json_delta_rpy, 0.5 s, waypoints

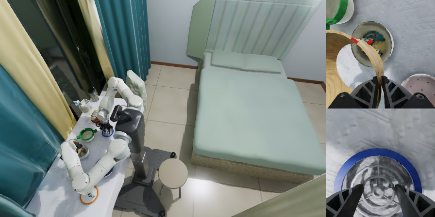R 333 -158 13, 2 17 -98, 99 -15 0, 47. L 448 182 166, 24 -19 -95, -74 59 -31, 3. Camera -374 658 1519, 10 -62 -78, -99 -16 0

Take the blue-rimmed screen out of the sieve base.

{"right": {"position": {"x": 0.9, "y": 0.9, "z": -7.5}, "rotation": {"roll": 0.1, "pitch": -0.2, "yaw": 0.2}, "grip": 0.02}, "left": {"rotation": {"roll": 0.0, "pitch": 0.1, "yaw": 0.0}, "grip": 0.00}}
